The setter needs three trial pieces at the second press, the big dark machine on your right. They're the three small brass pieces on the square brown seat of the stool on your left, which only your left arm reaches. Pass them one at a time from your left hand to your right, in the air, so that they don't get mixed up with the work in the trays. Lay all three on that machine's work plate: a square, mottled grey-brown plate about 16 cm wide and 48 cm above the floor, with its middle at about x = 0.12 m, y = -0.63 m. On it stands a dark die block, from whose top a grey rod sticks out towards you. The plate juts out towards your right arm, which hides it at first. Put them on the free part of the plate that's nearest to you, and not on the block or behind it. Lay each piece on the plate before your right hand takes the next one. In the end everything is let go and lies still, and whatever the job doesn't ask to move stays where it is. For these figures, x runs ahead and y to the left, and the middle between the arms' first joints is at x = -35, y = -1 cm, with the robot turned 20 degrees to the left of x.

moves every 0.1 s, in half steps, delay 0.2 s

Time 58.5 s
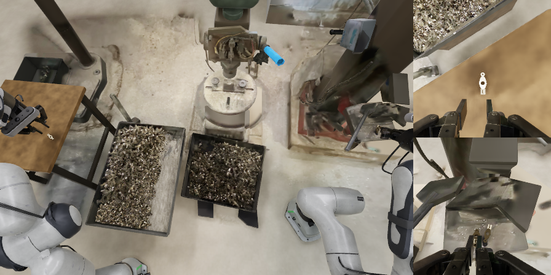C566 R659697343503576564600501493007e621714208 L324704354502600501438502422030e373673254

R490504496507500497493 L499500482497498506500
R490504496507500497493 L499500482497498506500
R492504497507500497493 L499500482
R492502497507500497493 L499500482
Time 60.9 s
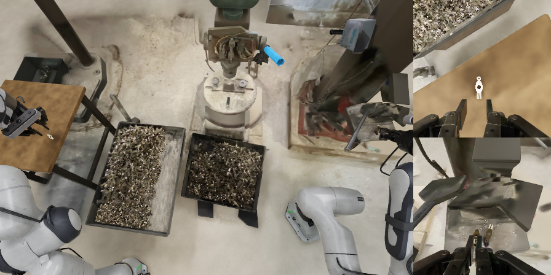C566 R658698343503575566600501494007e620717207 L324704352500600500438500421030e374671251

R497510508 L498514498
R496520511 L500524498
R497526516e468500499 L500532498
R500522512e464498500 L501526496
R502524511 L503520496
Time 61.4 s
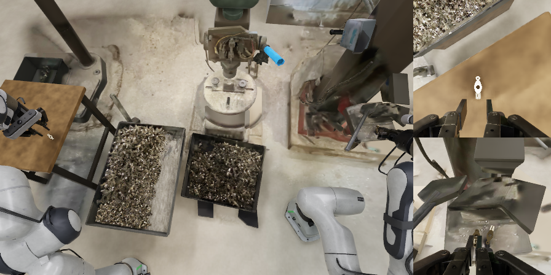C566 R658699344503575566600501494007e618717207 L324707352499600500438500421030e375670250

R507522507 L503514496
R505522509 L503510496
R502516511e473492504 L500508498
R502516511e471490503 L500508498
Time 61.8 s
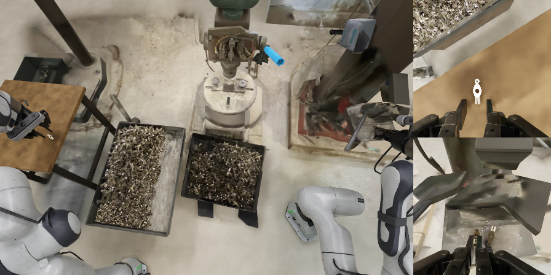C566 R658703346505574567600500493007e615717207 L324710352500600500438500421030e375669249

R505516509 L500506500
R507516507 L500504500
R507514507
R505510509e477484506
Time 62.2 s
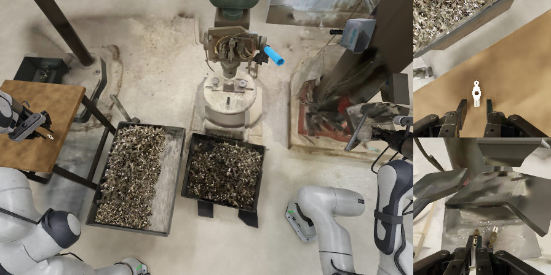C566 R657705347504574567600500494007e612717207 L324711352500600500438500421030e376669248

R505506507e479484507
R507504505 Le490500496
R510504504 Le490500496
R507502505
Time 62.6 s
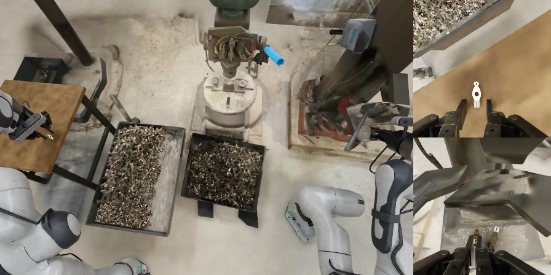C566 R657706347504574568600500494007e610717207 L324711352499600500438499421030e376669248

R507502505
R505500507 L496500499
R505500507 L496500499
R505500507
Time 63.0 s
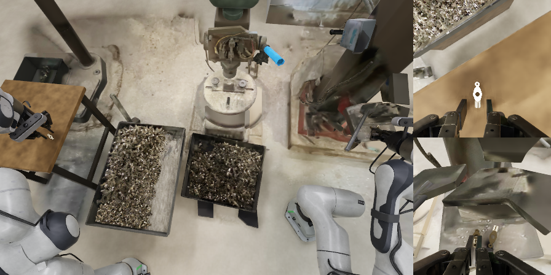C566 R657706347504574568600500494007e609717207 L324711352499600500438499421030e375669247

R507500505
R507500505
R507500505
R505500505
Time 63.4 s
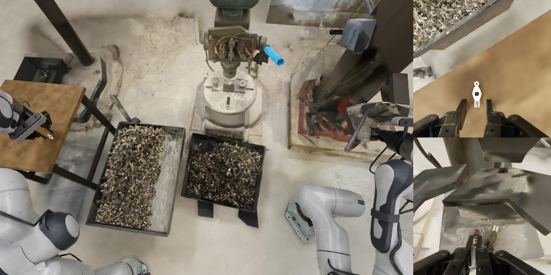C566 R657706347504574568600500494007e609717207 L324711352499600500438500421030e375669247

R505500505
R506500503
R506500503
R506498503
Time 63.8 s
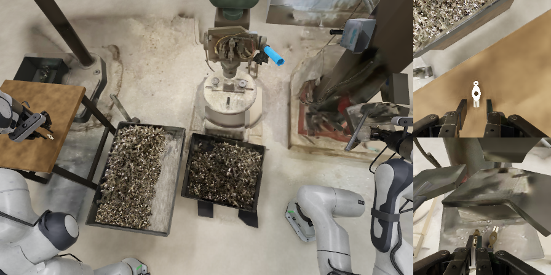C566 R657707347504574567600500494007e609716207 L324711352500600500438500421030e375669247

R506498501
R504498501
R504498501
R504498501
R504498501
R504498501
R504498501
R504496501
R504496501
R502496500500502500514 L500500500500498500470
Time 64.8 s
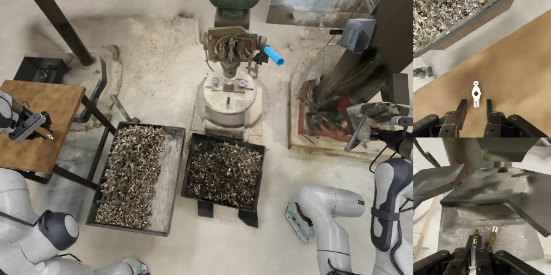C566 R658707348504574567600500494007e609715207 L324711352500600500438500421030e375669247

R502496500500502500510 L500500500500498500470
R502496500500502500510 L500500500500498500472
L500500500500500500486
L500500500500500500493
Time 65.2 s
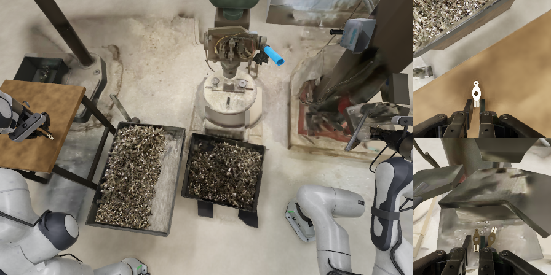C566 R658707348504574567600500493018e609715208 L324711352500600500439500421007e375669247

L500500500500500500493
L500500500500500500493
hold
hold
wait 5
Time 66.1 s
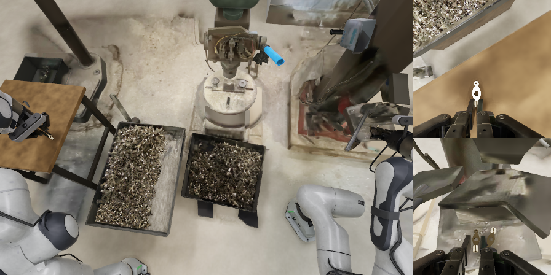C566 R658706348505574567600500493016e608715208 L324711352500600500439500421007e375669247

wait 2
R497492491 L500488500
R496482485 L500476500
R497458471 L502450500
R497438461 L502428500
R490404454498496500500e494474511 L532414493496498497493
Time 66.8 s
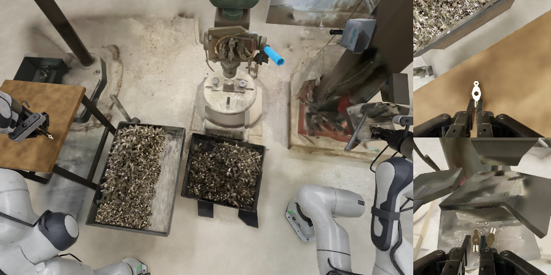C566 R658704347505574567600500493016e608714208 L324709352499600501439500421007e375669247

R482376450e503456517 L558410494493494495493
R453358464498482502500 L608432486489490492493
R431352478495470503500 L651454485487488492493
R391374496493458505500 L680476478486486489493
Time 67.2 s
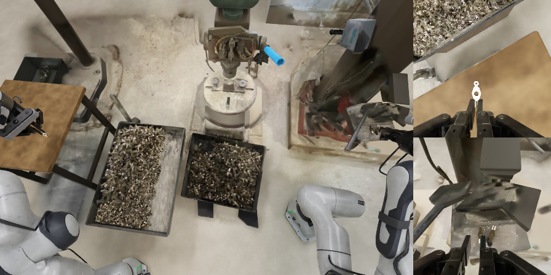C566 R655688339504573568600501493016e609711209 L331695347500600498441499419007e376669248

R365398509493450505500 L695486464486484489493
R344432510493444505500 L695490448484482487493
R333458502493440505500 L694494434482480485493
R332480488493438505517 L693496427483480483493
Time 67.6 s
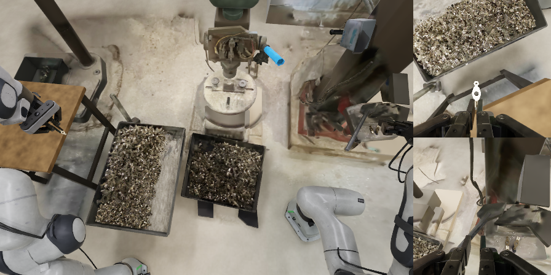C566 R635671340488574566599504514016e615703212 L358691345504600493448496415007e381667246

R331492477495436505517 L693500425481478481493
R335502466495436505517 L691502425481478479493
R337508458495434505505 L692504423481476479493
R340514450493434505500e589492523 L690506423482476477493
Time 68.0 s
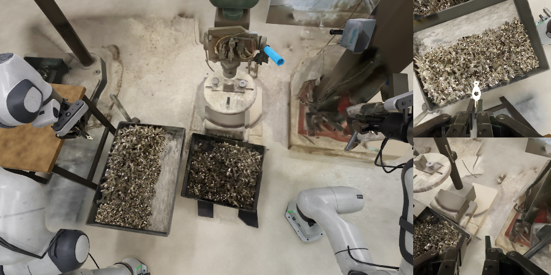C566 R607668339466575556590509543033e625699215 L386690337511598486458492410007e387664239

R343518447493432505500e590488530 L688506420482476477493
R344522441491432505500 L686506418484476477493
R345526435491432503500 L686506422486474477493
R350530428491434503500 L684506420486474477493
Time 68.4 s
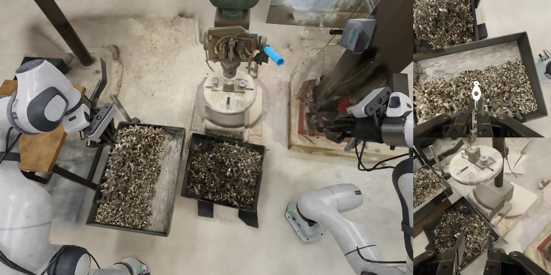C566 R581668331448576539571513569033e634696219 L415690327522595479469487406007e391661231

R353530422493434503500 L684506418486474477493
R356528415493436503500 L681508415488474478493
R359526411493438503500 L679510415488474478493
R368526407495444503500e549464559 L671510413490476478493
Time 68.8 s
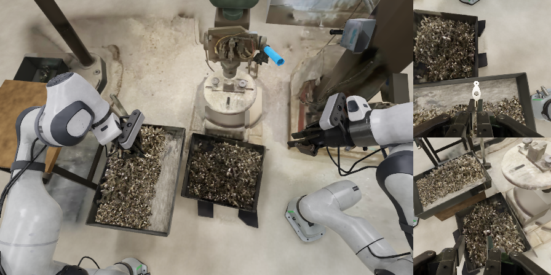C566 R556672319438577516545518587033e642691225 L443691316533591477480483404007e393660222

R374524406496446501500e543462560 L663512412492478478493
R388524406496452501500 L646510415491480480493
R398522408496456501500 L634510417493480481493
R412520418497464504500 L618508425493482483493e508504430
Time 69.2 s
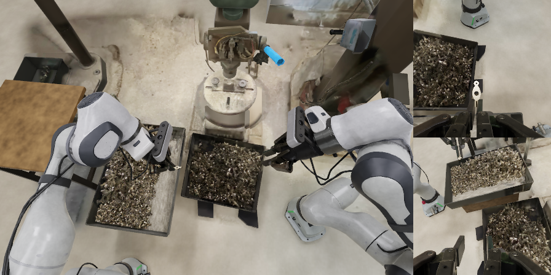C566 R534676304437577495520522595033e646686232 L469693304543587477489480403007e395659212

R421520426499470504500 L607508429495484483493
R435522438501478504500 L590506436494486485493
R444524446501484504500 L576504444496488487493
R456528460503490505500 L563500454496490487493
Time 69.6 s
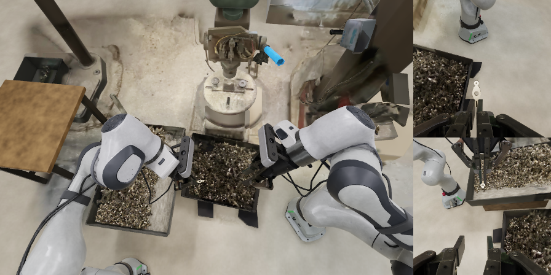C566 R520680291439577483505525597033e646682237 L487696292549585478495478403007e396659204

R464532472503494505500 L555496461498490487493
R474532483503496505500 L546494465498492487493
R482532489 L542492469498494487493
R489528494 L533490471498494489493
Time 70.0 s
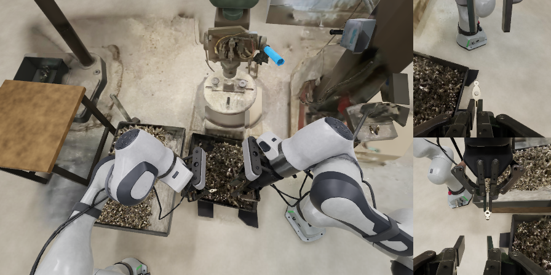C566 R512684285440577481501525597033e645680238 L495698286551584480499477403007e397660199

R492524497 L528488476498496489493
R498516500 L523484482498496489493
R502512502 L521482485498498489493
R504506503 L516480491497498491493
